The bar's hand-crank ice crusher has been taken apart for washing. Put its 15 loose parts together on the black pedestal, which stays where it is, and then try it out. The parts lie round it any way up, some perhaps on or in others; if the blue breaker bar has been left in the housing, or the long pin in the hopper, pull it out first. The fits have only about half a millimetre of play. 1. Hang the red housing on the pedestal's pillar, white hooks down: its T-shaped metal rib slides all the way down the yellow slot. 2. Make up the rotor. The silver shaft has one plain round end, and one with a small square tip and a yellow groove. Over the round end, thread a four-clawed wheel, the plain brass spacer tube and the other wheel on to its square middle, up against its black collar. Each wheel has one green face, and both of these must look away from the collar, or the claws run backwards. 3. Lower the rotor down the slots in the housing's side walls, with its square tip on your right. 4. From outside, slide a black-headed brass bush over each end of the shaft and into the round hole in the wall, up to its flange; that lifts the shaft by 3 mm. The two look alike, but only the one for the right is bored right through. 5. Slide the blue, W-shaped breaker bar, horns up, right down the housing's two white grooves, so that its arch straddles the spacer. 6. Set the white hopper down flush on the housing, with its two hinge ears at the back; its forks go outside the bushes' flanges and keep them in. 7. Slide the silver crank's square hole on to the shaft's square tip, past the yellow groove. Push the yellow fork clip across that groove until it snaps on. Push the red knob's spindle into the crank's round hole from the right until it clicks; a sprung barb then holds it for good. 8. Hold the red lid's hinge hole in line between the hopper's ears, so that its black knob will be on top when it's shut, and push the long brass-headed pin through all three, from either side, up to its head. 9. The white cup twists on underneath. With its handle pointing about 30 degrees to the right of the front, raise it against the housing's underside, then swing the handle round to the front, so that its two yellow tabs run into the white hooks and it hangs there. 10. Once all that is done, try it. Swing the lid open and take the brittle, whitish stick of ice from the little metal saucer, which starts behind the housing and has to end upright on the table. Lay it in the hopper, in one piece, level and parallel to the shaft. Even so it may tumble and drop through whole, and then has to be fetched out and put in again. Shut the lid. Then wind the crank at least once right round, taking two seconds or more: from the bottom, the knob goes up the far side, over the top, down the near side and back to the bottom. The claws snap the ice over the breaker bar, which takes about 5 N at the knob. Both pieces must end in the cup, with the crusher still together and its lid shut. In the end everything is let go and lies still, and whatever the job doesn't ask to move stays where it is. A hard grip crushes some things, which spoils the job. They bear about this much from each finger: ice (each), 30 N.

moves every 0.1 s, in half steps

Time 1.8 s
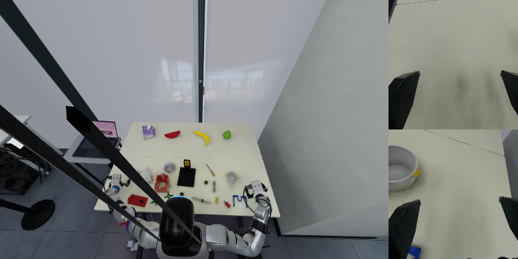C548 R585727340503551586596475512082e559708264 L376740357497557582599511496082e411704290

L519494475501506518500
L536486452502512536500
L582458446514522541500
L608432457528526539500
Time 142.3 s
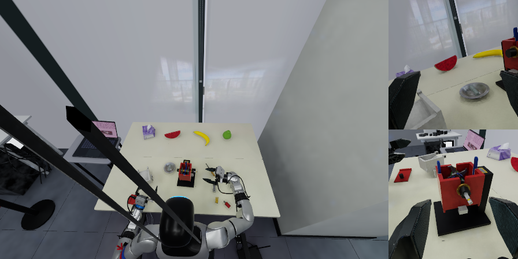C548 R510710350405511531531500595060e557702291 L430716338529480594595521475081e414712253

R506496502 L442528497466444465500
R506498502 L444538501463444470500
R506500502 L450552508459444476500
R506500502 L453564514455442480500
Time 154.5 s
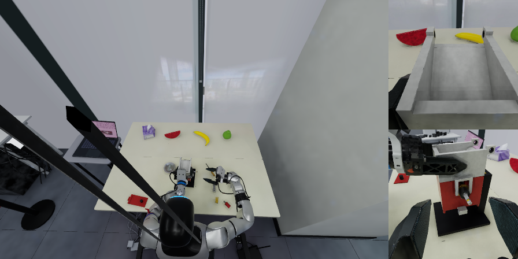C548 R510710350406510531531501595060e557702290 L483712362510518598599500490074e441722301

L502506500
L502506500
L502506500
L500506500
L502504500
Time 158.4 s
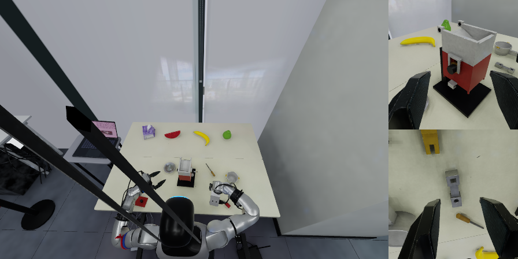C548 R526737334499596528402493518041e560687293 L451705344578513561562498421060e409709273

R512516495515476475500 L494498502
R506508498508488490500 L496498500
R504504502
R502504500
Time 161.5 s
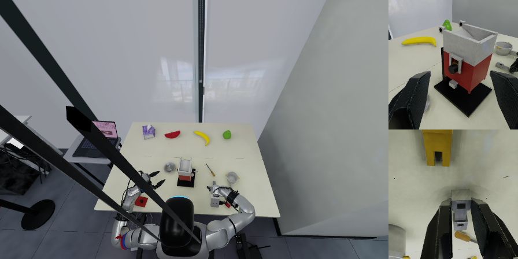C548 R527751338503594534400500510018e557694295 L451705344578513561562498422060e409708273

R498462500
R498444500
R496458500
R494480498
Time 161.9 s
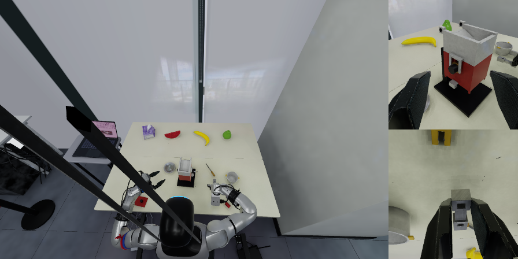C548 R528744338503594534400500510018e558691295 L451705344578513561562498422060e409708273

R496494500
R496496502
R498496502
R498496502
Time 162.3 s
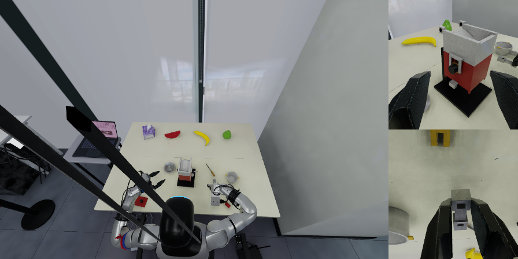C548 R527744338503594534400500510018e558691295 L451705344578513561562498422060e409708273

R498496502
hold
hold
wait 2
R496480504494508510490
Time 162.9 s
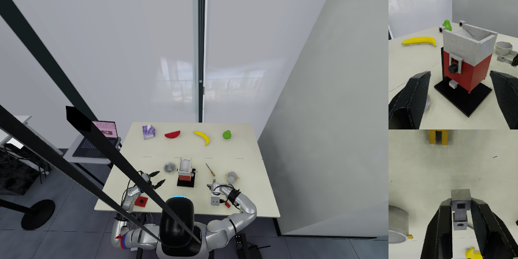C548 R527743338502594533401499510018e558690295 L451705344578513561562498422060e409708273

R490458508489514521490
R483446513480524539490
R477448513472530551490
R473454517469534559490
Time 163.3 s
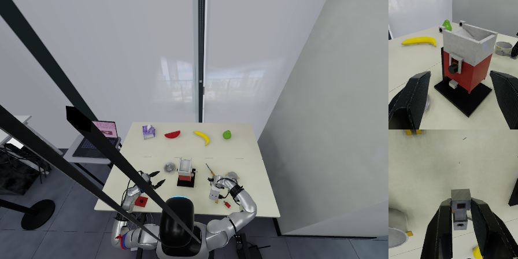C548 R524734341485596523406479525018e557687297 L451705344578513561562498422060e409708273

R467456521469534561490
R461462526469534561490
R461464528469536561490
R461470530469536561490
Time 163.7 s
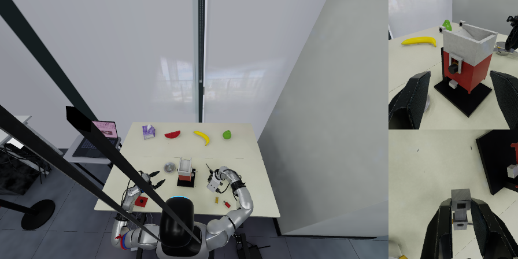C548 R517728345455589512426456551018e554688301 L451705344578513561562498422060e409708273

R461472534471536561490
R460476536471536561490
R462478536471536559490
R465486534469536559490
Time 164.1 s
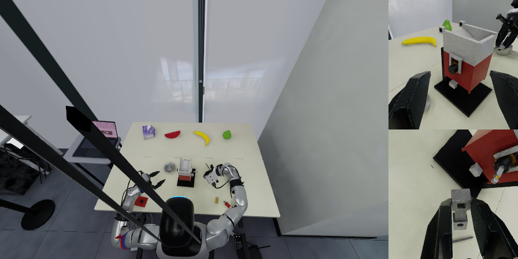C548 R510724351429569510457446572018e550693305 L451705344578513561562498422060e409708273

R469490531469536559490
R473492529471538561490
R475492529471538559490
R479494527474532553490
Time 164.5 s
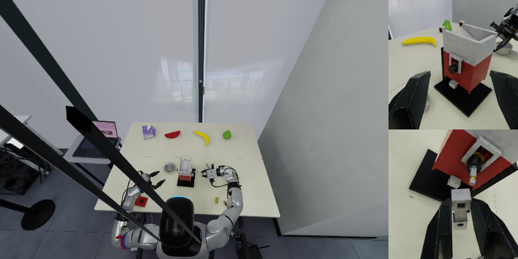C548 R505724356411543517493452588018e546699305 L451705344578513561562498422060e409708273

R481494523478528547490
R491496514487518529490
R496496508495508512490
R496496502
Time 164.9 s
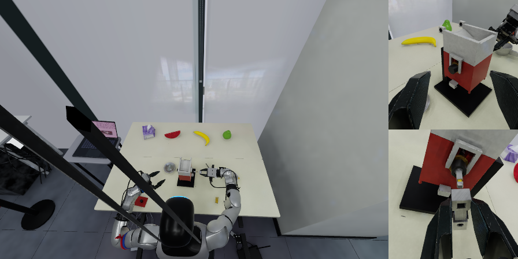C548 R504724359408531523509460591018e545703305 L451705344578513561562498422060e409708273

R496498500
R494496500
R496496500
R496496500
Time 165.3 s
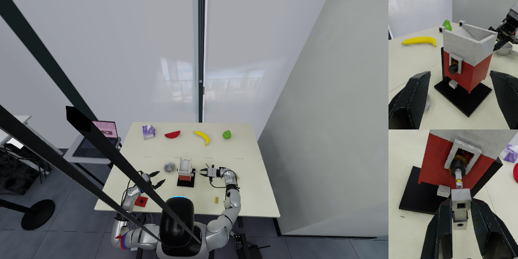C548 R503724359408530523510460591018e545703305 L451705344578513561562498422060e409708273

R496498500
hold
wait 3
R498500500
R494500500500500502490
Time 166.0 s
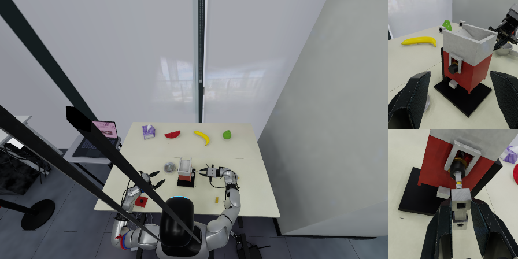C548 R503723359407530523509459591018e544703305 L451705344578513561562498422060e409708273

R492500498
R494500498502500502490
R496502498
R498504496
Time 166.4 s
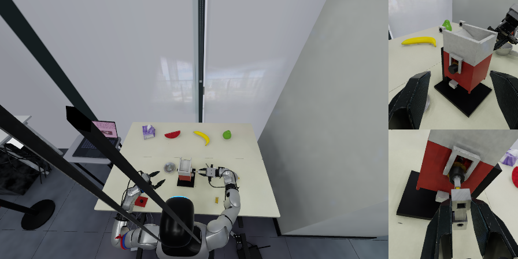C548 R501723359407528523510459590018e544703305 L451705344578513561562498422060e409708273

R498506496
R498508498
R502508502
R500506502
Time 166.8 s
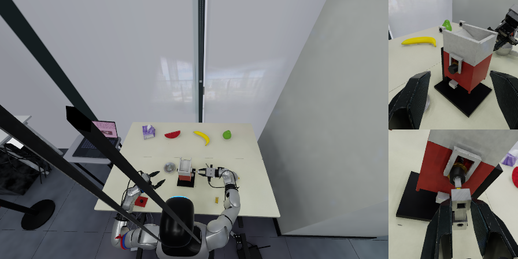C548 R501723359407528524511459591018e544703305 L451705344578513561562498422060e409708273

hold
R500500498
R498502496
R496502496
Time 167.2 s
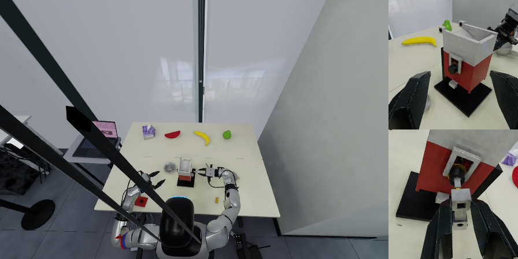C548 R501723359407528524511459591018e544703305 L451705344578513561562498422060e409708273

R494502496
R492504498
R488504499
R500500500500500500490
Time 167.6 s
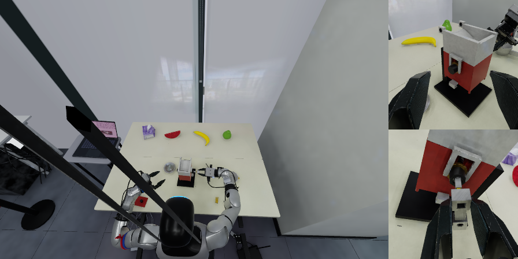C548 R500723359407529524511459591018e544703305 L451705344578513561562498422060e409708273

R500500500
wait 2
R500498500
R498498500
R494498502
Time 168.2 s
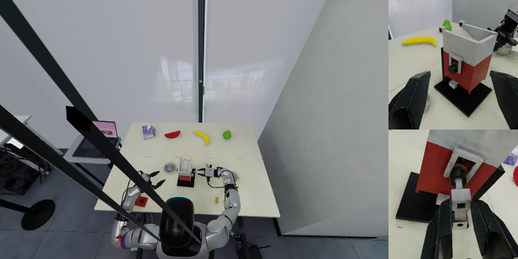C548 R499723359407529524511460591018e544703305 L451705344578513561562498422060e409708273

R492498500
R488498501
R486498501
R486500501
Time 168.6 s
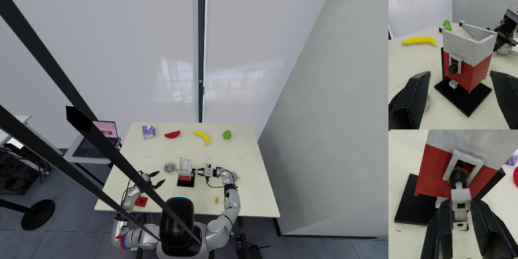C548 R498723359407529524511460591018e544703305 L451705344578513561562498422060e409708273

R484500501
R482500501
R482500501
R488498501
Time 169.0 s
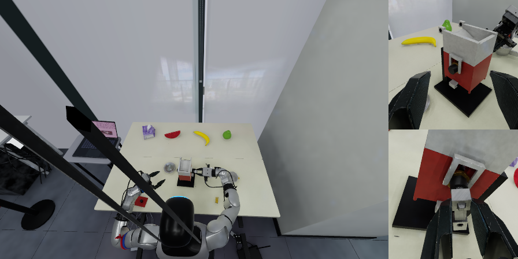C548 R496723360407529524511460591018e544703305 L451705344578513561562498422060e409708273

R492498500
R494500500
R496500500
hold
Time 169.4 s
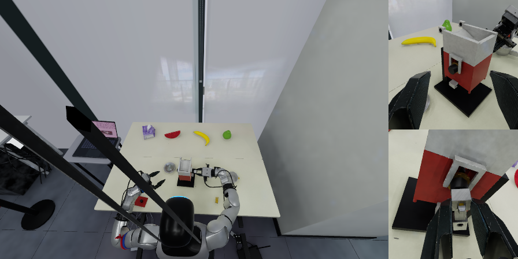C548 R495723360407529524511460591018e544703305 L451705344578513561562498422060e409708273

hold
hold
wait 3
R498500500
R494500500
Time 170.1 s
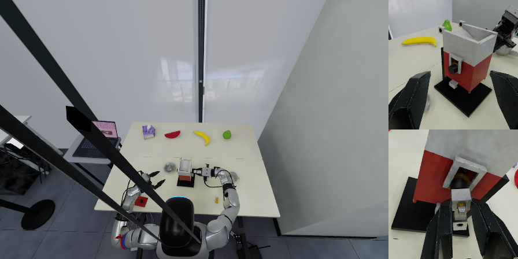C548 R495723360407529524511459591018e543703306 L451705344578513561562498422060e409708273

R494500500
hold
hold
hold
hold
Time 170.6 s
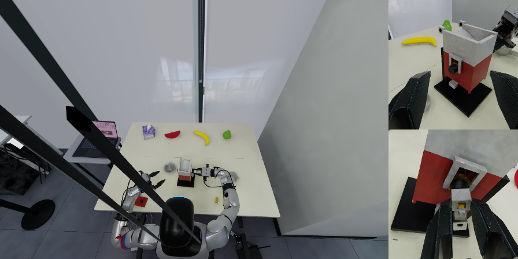C548 R495723360407529524511459591018e543703306 L451705344578513561562498422060e409708273

R498498498500500500514
R498498498500500500513
R500500498500500500511
R506506500
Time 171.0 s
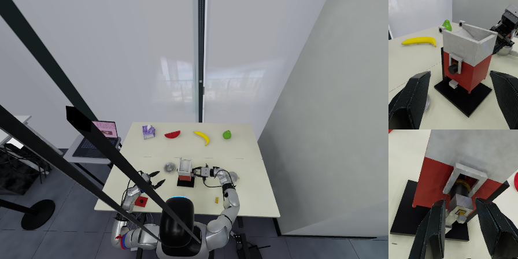C548 R494722360407528524511458590030e543703306 L451705344578513561562498422060e409708273

R506504500
R506504500
R504504500
R516498495
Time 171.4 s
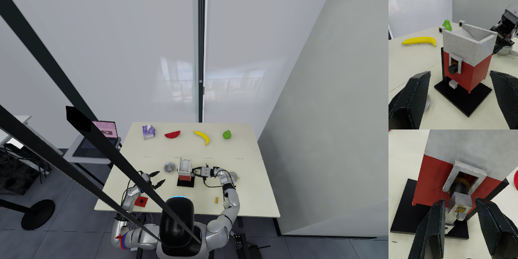C548 R494723360407529524511459590031e544703305 L451705344578513561562498422060e409708273

R528490493
R546478488
R555466486
R547482472506492492507
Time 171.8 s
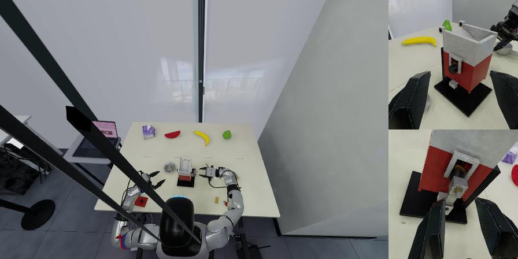C548 R503721357408531524510459591032e549701302 L451705344578513561562498422060e409708273

R532498461511486481507
R524514451518476463500
R526524447524470449500
R526528445525466443500
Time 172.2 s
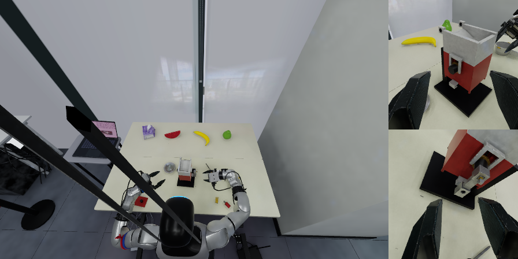C548 R509723349415550517487450586037e554697298 L451705344578513561562498422060e409708273

R526528445527466441500
R526526445527466441500
R526526445527464441500
R528528447527466441500
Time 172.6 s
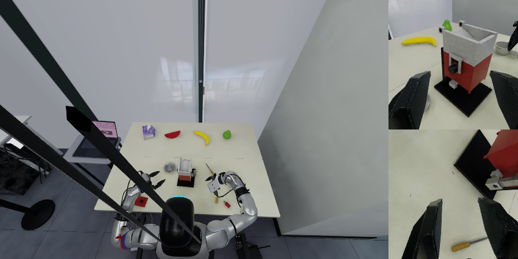C548 R514728339436576511451448570037e559690293 L451705344578513561562498422060e409708273

R530528449527466441500
R530528449527468439500
R530528449527468439500
R532528451527468439500
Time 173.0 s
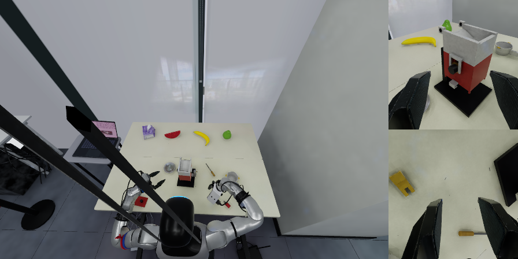C548 R520733329465592515422462550037e562684288 L451705344578513561562498422060e409708273

R532526451527468441500e509490472
R534526452527468441500
R534520456531468441500
R532516463530472449500
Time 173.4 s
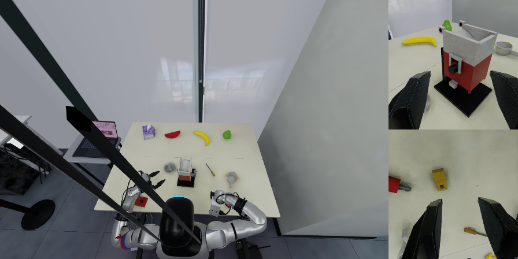C548 R525738320494597525405487528037e564683283 L451705344578513561562498422060e409708273

R530518459522478457500
R521512475513488475500
R510506490506496490500
R506504498
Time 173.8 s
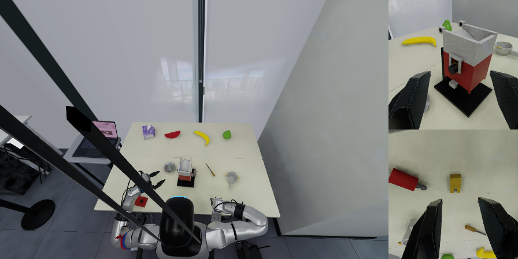C548 R528739316505594533402498520037e564682281 L451705344578513561562498422060e409708273

R506504496
R504504496
R504504496
R504504498
hold
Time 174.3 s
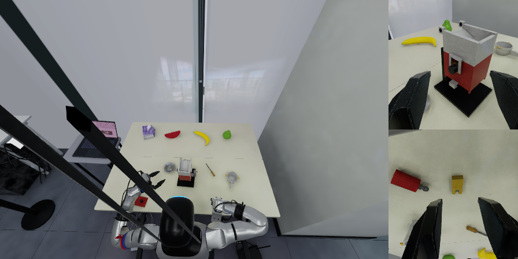C548 R529739316506594532402499520037e564683281 L451705344578513561562498422060e409708273

hold
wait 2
R500514506
R501528512
R503536516500498500500
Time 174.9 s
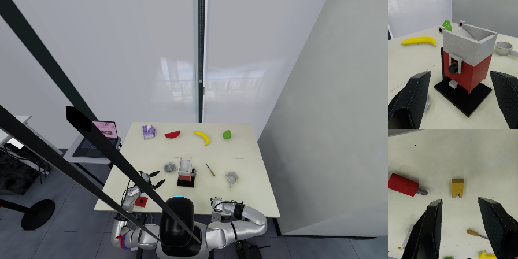C548 R529743317506595532402499520037e564685282 L451705344578513561562498422060e409708273

R505536516
R503534514
R501530512
R503526512
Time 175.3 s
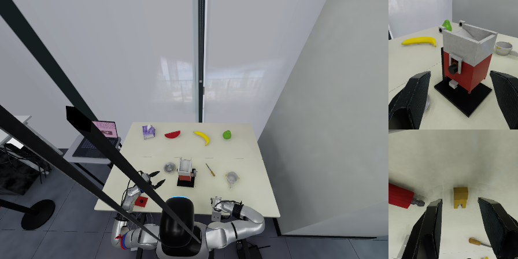C548 R529749319506595532402500520037e563690283 L451705344578513561562498422060e409708273

R502522510
R500516508
R498512504
R496506502
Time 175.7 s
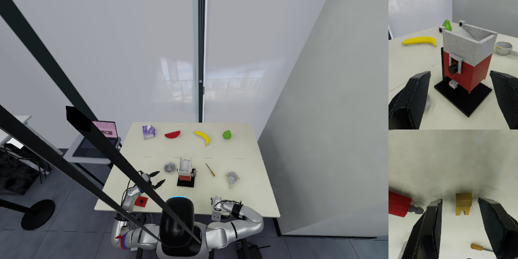C548 R530752320507595532402500520037e563692284 L451705344578513561562498422060e409708273

R496502502
R496500502500498500463
R496498502500498500463
R498498502500500500478
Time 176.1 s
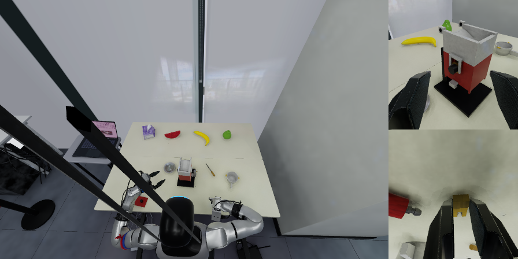C548 R530752320506595532402500519015e563692284 L451705344578513561562498422060e409708273

R498498500500500500486
R498498500500500502486
R498498502502500500486
R498492502
R498484502
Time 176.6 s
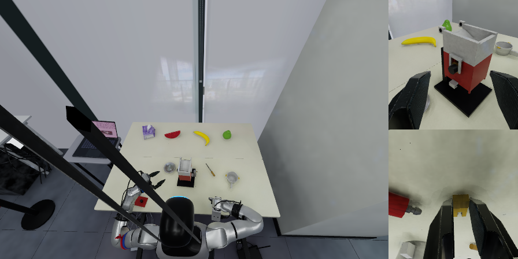C548 R530751320507594532402500519015e563691284 L451705344578513561562498422060e409708273

R498464500
R498446500
R498460498
R496482498
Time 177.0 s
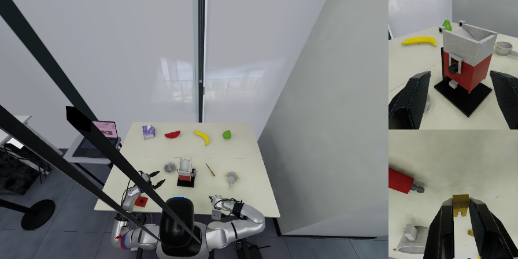C548 R529745321507594533402500519015e563687284 L451705344578513561562498422060e409708273

R498496498
hold
hold
hold
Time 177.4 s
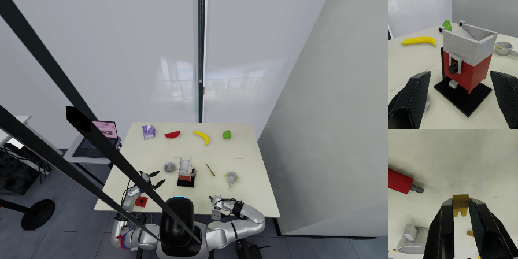C548 R529744320506594533402500519015e563687284 L451705344578513561562498422060e409708273

hold
hold
hold
R498494498486512509490
R494488498475524517490
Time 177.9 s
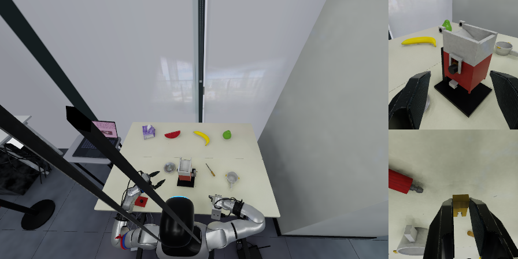C548 R529743321505596529403498523015e563687284 L451705344578513561562498422060e409708273

R486480499463538528490
R476476497456546536490
R460472502454550544490
R452470508454550546490
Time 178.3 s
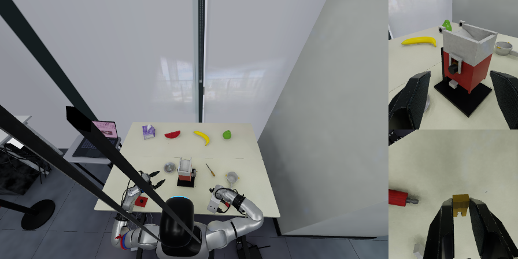C548 R524739321489599505414488549015e562687288 L451705344578513561562498422060e409708273

R447466518458550548490
R443460527460550550490
R440456539464550552490
R438452547466550554490
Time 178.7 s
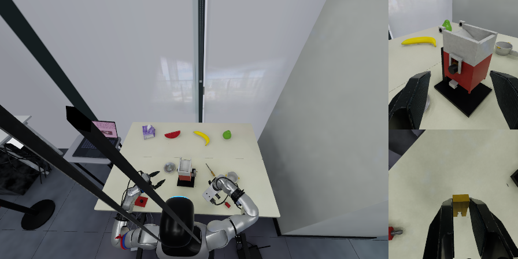C548 R514732325460591490437481575016e559690294 L451705344578513561562498422060e409708273

R439450559468550555490e479506533
R439446567473550557490e477506533
R443448577475550559490
R448450580475550561490
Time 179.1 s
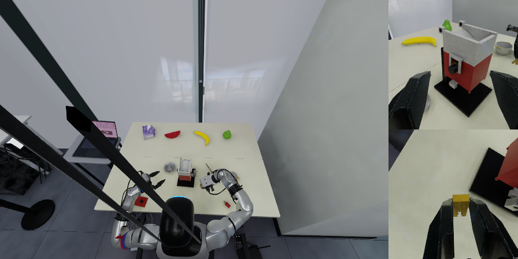C548 R503724337429570492469480593016e555692299 L451705344578513561562498422060e409708273

R458442596483550563490
R467438602487548563490
R480442595491544556490
R488448587494538552490
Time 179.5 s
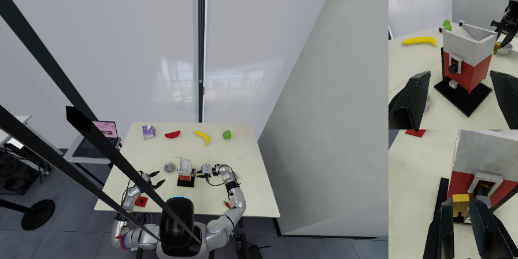C548 R498716353410542509502484599016e549697304 L451705344578513561562498422060e409708273

R496464554497524532490
R497476528501510516490
R498484510504502506490
R496486506
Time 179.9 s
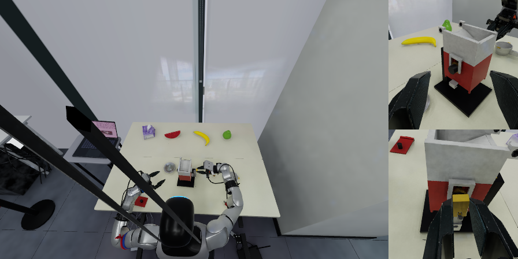C548 R498714358407533515511486598016e547698306 L451705344578513561562498422060e409708273

R494486502
R494488502
R494490502
R496494502
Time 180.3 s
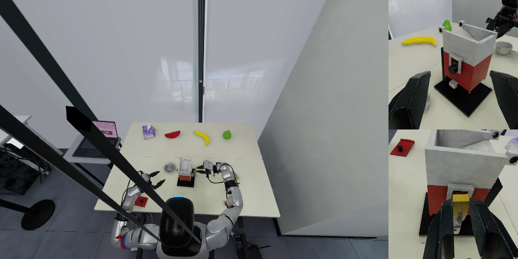C548 R497713358406532515511485598016e547698306 L451705344578513561562498422060e409708273

hold
hold
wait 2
R502500500490500500490
R502502502480500501490
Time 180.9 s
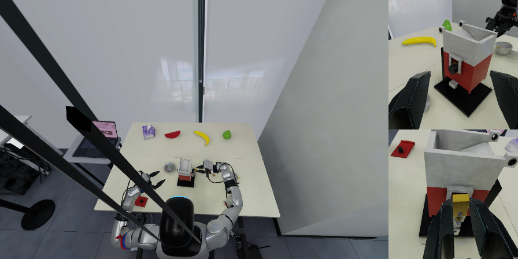C548 R497712358406531514511487599016e546698306 L451705344578513561562498422060e409708273

R502506502474502499490
R504512502474502499490
R504516498482500499490
R502516498492500498490
